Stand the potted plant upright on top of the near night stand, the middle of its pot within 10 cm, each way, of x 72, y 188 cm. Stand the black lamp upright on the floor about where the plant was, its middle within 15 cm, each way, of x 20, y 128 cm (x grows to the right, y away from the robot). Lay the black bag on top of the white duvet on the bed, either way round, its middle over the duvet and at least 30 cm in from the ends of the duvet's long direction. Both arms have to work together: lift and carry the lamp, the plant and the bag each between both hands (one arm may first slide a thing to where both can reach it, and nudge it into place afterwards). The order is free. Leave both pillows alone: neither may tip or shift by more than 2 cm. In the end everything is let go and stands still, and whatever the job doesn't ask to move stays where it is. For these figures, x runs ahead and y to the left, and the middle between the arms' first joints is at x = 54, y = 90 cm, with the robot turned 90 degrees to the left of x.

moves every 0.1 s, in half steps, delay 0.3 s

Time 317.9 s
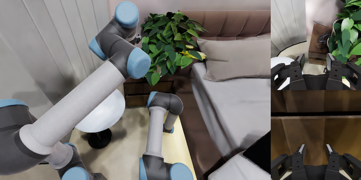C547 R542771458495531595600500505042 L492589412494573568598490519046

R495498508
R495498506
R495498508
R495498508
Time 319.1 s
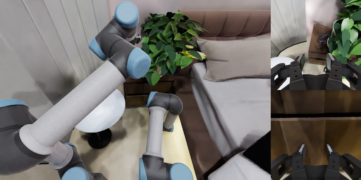C547 R542771461495531595600500505042 L492589412494573568598490519046

R495498510
R495498508
R495498508
R495498506
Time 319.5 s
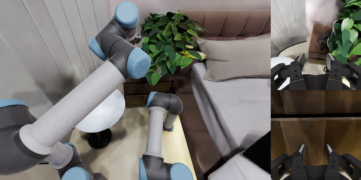C547 R542771462495532595600500505042 L492589412494573568598490519046

R495498508
R495498508
R495498508
R495498508
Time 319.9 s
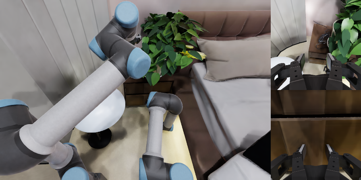C547 R542771463495532595600500505042 L492589412494573568598490519046

R495500506
R495500506
R495500508
R495500508
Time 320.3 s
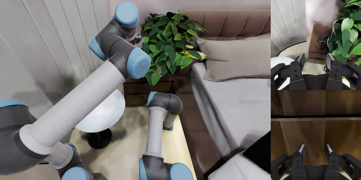C547 R542771464495532595600500505042 L492589412494573568598490519046

R495500508
R495500508
R495500508
R495500506
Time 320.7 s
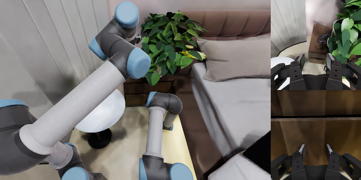C547 R542771465495531595600500505042 L492589412494573568598490519046

R495500506
R495500506
R495500508
R495500508
